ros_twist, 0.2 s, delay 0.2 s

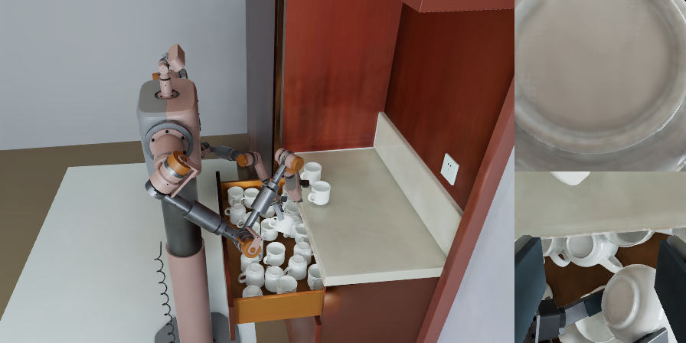R 491 -116 314, 35 30 -89, -8 -93 -35, 42. L 429 -89 178, 29 -73 -62, -31 -68 66, 72. Camera 111 -1554 1440, 12 82 -56, 99 -14 0

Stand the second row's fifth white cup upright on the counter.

right_twist: {linear: {x: -0.036, y: -0.016, z: -0.010}, angular: {x: 0.30, y: 0.34, z: -0.55}}
right_gripper: {position: 0.042}
left_twist: {linear: {x: -0.002, y: 0.001, z: 0.000}, angular: {x: -0.43, y: 0.45, z: 0.29}}
left_gripper: {position: 0.045}
